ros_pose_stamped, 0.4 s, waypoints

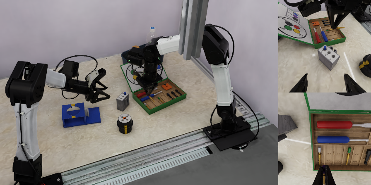R 262 -144 81, 8 3 -100, 22 -98 -1, 6. L 315 38 100, -9 -89 -45, -100 9 1, 60. Camera -643 245 909, 72 -27 -64, -36 -93 -1
right_pose: {position: {x: 0.2625, y: -0.1444, z: 0.0807}, orientation: {x: -0.993, y: -0.108, z: -0.042, w: 0.011}}
right_gripper: {position: 0.0059}
left_pose: {position: {x: 0.3152, y: 0.0381, z: 0.0998}, orientation: {x: 0.575, y: -0.628, z: 0.350, w: 0.390}}
left_gripper: {position: 0.0595}

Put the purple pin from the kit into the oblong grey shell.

right_pose: {position: {x: 0.2779, y: -0.1143, z: 0.1173}, orientation: {x: -0.961, y: -0.106, z: -0.254, w: 0.038}}
right_gripper: {position: 0.0000}
left_pose: {position: {x: 0.3153, y: 0.0379, z: 0.0996}, orientation: {x: 0.574, y: -0.628, z: 0.351, w: 0.391}}
left_gripper: {position: 0.0597}
